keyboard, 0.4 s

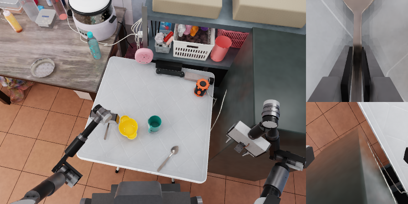R 400 986 255, -5 100 -4, -74 -1 68, 82. L -257 1286 493, 3 99 15, 99 0 -16, 7. Camera 1313, 1 90 44, 100 -2 0

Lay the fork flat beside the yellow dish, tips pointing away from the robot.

R> x1 L> f7 z23
